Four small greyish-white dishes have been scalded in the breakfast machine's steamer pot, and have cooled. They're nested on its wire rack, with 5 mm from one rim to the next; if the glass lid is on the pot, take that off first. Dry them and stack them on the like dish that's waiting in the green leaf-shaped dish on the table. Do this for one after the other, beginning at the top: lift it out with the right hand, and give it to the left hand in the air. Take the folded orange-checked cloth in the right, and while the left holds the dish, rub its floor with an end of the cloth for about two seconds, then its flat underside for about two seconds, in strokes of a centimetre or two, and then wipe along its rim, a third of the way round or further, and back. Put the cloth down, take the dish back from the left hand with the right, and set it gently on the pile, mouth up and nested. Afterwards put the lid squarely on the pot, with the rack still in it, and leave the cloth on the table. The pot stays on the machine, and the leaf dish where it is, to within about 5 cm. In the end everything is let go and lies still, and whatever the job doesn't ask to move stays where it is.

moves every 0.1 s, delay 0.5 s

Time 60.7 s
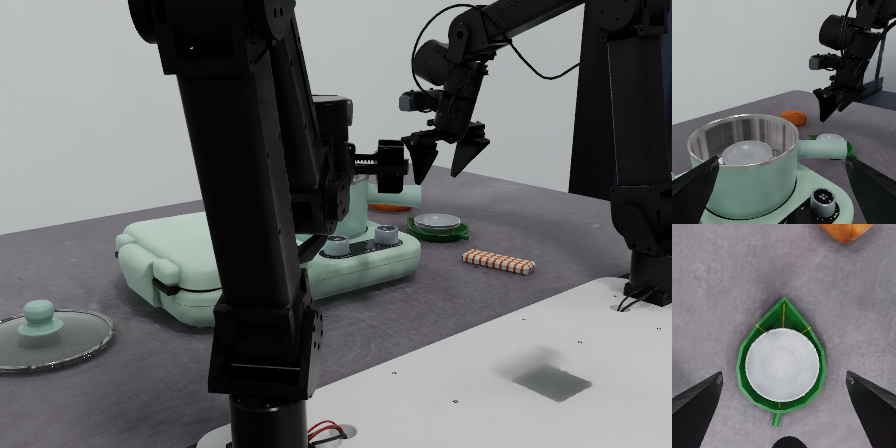C516 R542566550480595523575500566087 L502544473512501599599500488087

R486495483499495498500
R481496479499493498500
R473494473499491498500
R483496482499494498500
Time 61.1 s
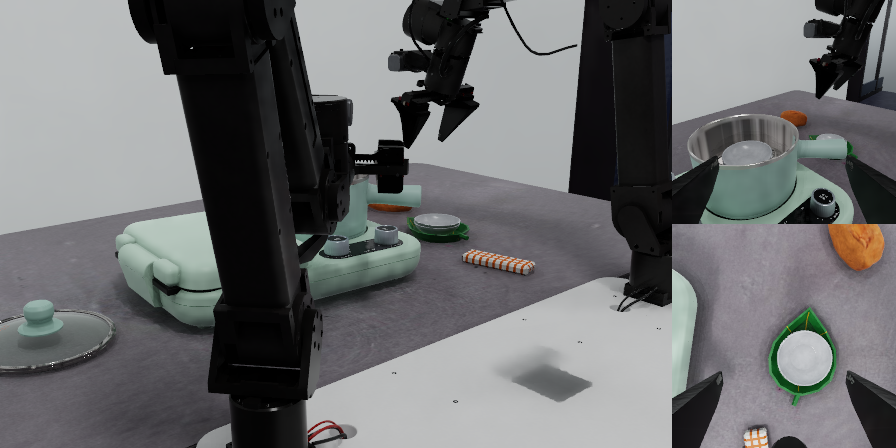C516 R534552543477595522569500573087 L502544473512501599599500488087

R485496483499495498500
R481495480499493498500
R474494473499490498500
R484497481499494498500
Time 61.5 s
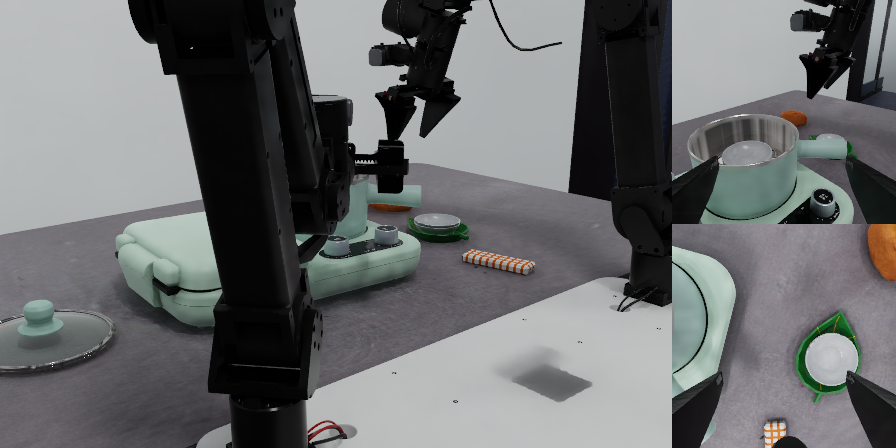C516 R527549536476595519561500579087 L502544473512501599599500488087

R485497482499494498500
R480495479499493498500
R474494473499490498500
R484497481499494498500
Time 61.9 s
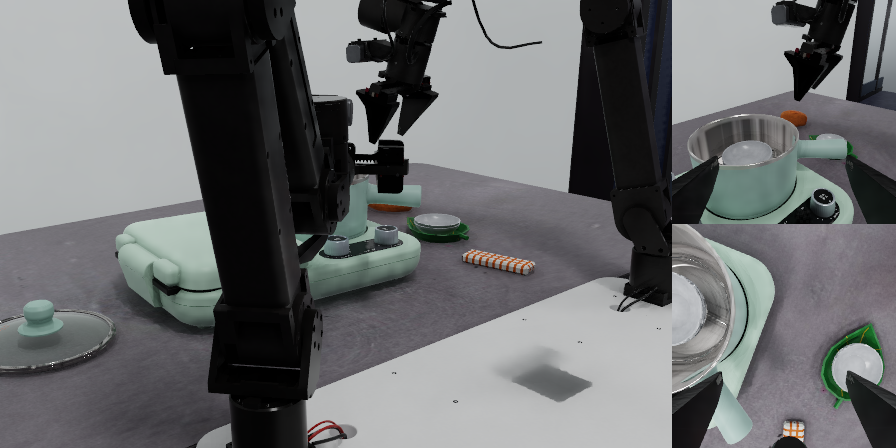C516 R518547528476596515552500585087 L502544473512501599599500488087

R485501483499494498500
R479503480498493497500
R475504477498491497500
R482514485499494497500
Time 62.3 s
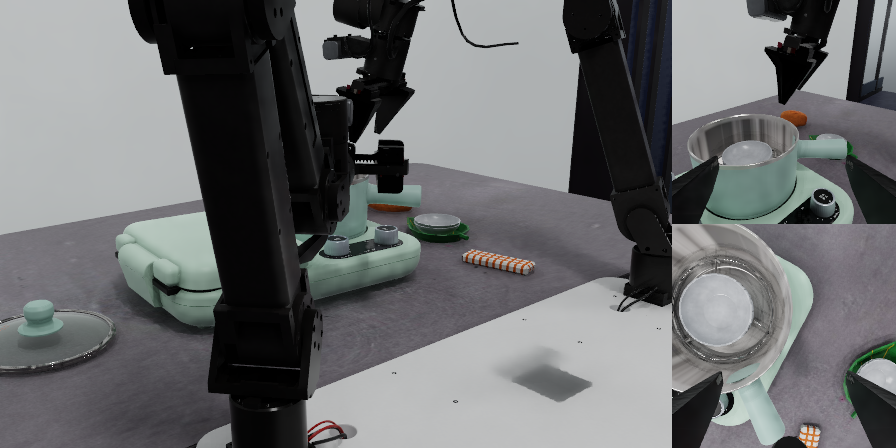C516 R510546520476596512542500591087 L502544473512501599599500488087

R488521494499497497500
R490521499
R493515500
R494511501
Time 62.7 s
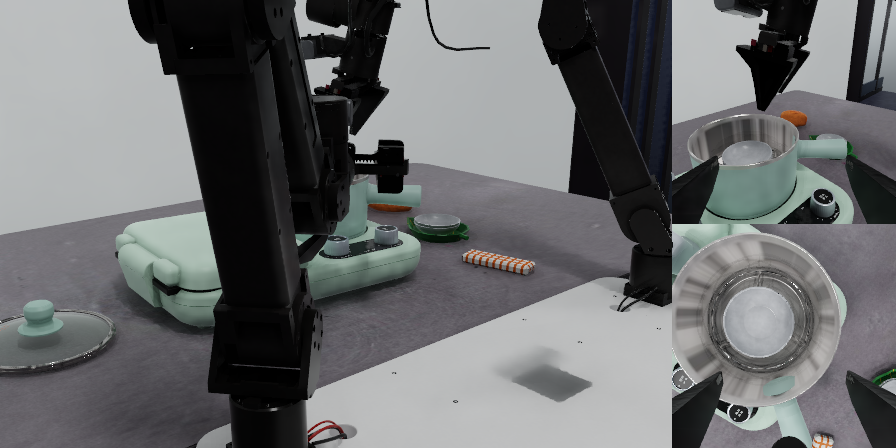C516 R501546512477597508534500594087 L502544473512501599599500488087

R495511501500499500500
R495512500
R496511500499500499500
R496509500
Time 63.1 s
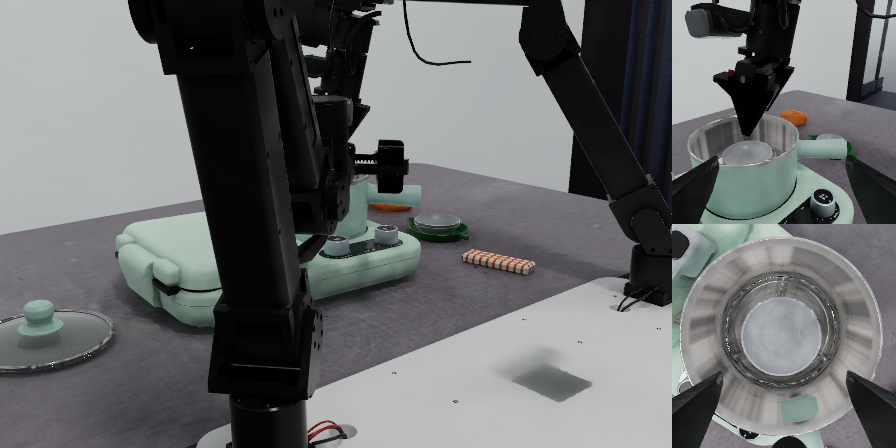C516 R497552510480598506530500596087 L502544473512501599599500488087

R498506500
R498506500
R498508500
R498509500
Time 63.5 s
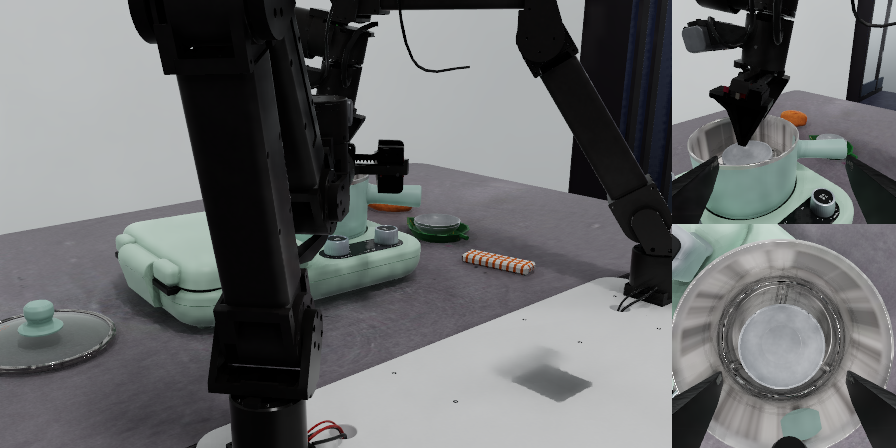C516 R495556510480598506529500596087 L502544473512501599599500488087

R498506500
R498503500
hold
hold
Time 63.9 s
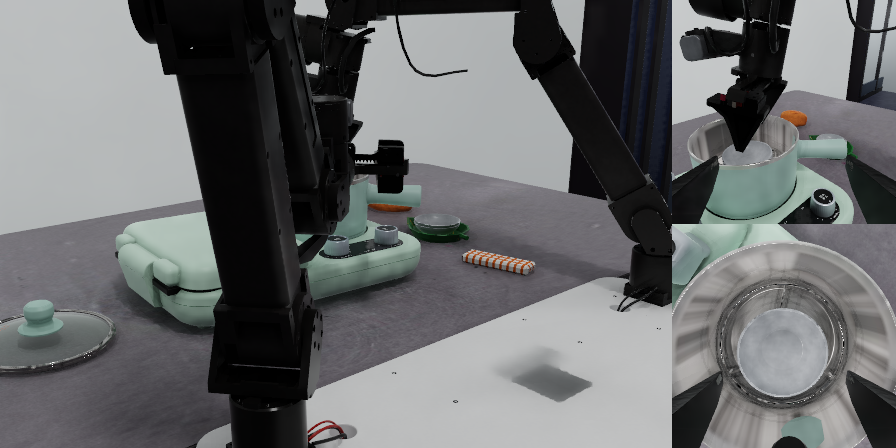C516 R494558510481598506529500596087 L502544473512501599599500488087

hold
hold
R499505500
R498508500
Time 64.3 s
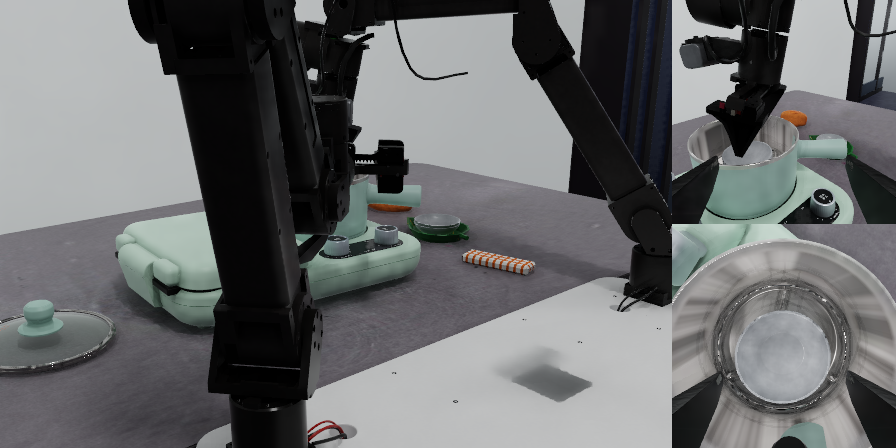C516 R494560510481598506529500596087 L502544473512501599599500488087

R498510500
R499506500
R499506500
R499507500
R499508500
R499508500
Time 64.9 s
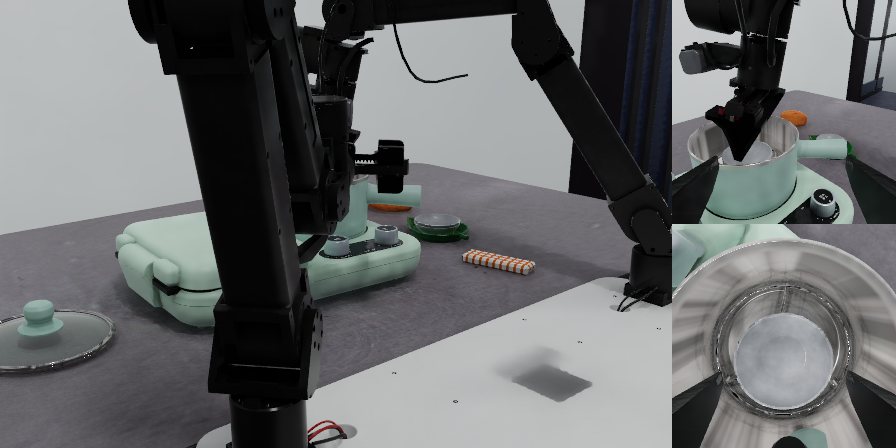C516 R494562510481598505529500596087 L502544473512501599599500488087

R499506500
R500504500
R500503500
R501502499
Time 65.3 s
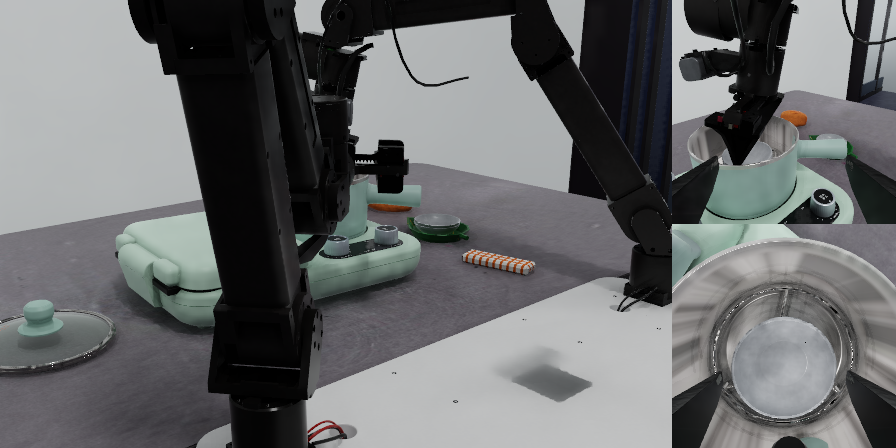C516 R493564510481598505529500596087 L502544473512501599599500488087

hold
hold
hold
hold
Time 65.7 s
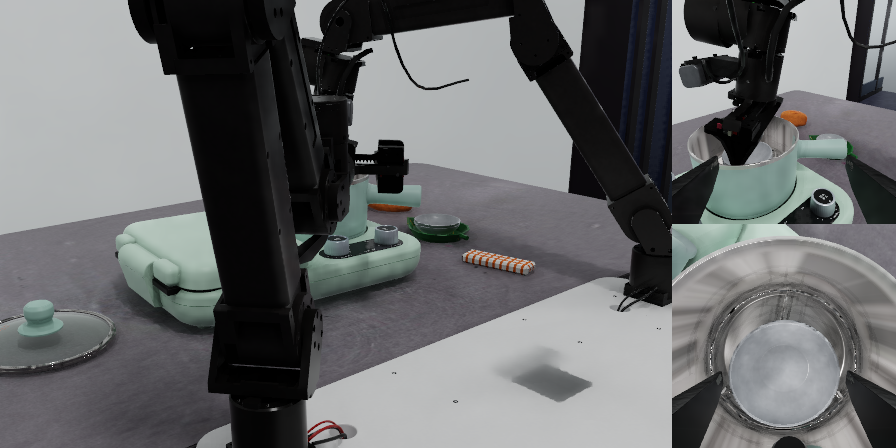C516 R493565511481598506529500596087 L502544473512501599599500488087

hold
hold
hold
hold
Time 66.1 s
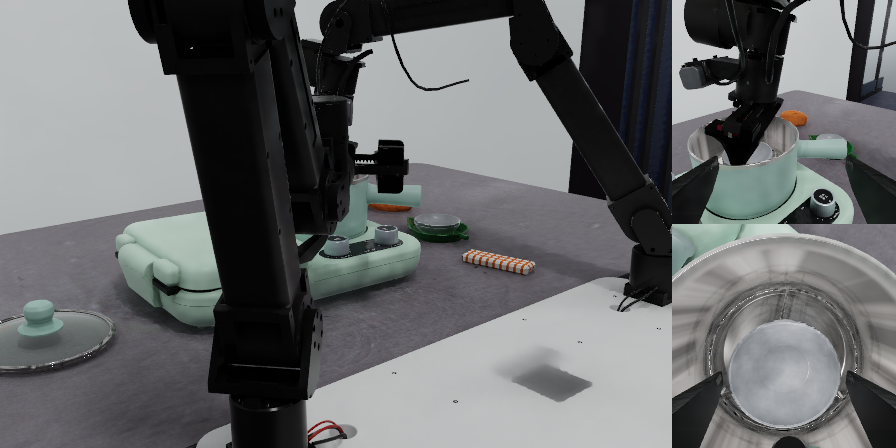C516 R493566510481598505529500596087 L502544473512501599599500488087

R499500500500500499478
R499499500500500499478
R501500500500500499488
R501501500500500499488
R500501501500500500488
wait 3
